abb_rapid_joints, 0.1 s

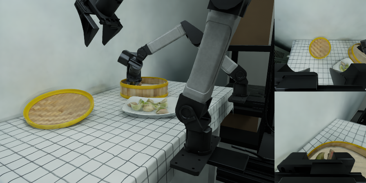R joints 26 140 109 -31 55 63, 542 -176 43, 60 -62 -50, -75 -65 -11, 24. L joints 0 74 84 -51 1 0, 333 303 289, 75 -2 -66, -1 -100 2, 72. Camera -154 813 303, 54 -81 -24, -83 -55 -1
T_ROB_R: MoveAbsJ [25.6,139.6,109.4,-31.0,55.1,63.1], vmax, fine, tool0;
T_ROB_R: g_MoveTo 23.7;
T_ROB_L: MoveAbsJ [-0.1,74.3,84.0,-51.3,1.1,-0.2], vmax, fine, tool0;
T_ROB_L: g_MoveTo 72.4;

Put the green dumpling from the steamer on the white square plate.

T_ROB_R: MoveAbsJ [25.5,139.6,109.5,-31.4,55.7,62.6], vmax, fine, tool0;
T_ROB_R: g_MoveTo 8.6;
T_ROB_L: g_MoveTo 73.0;
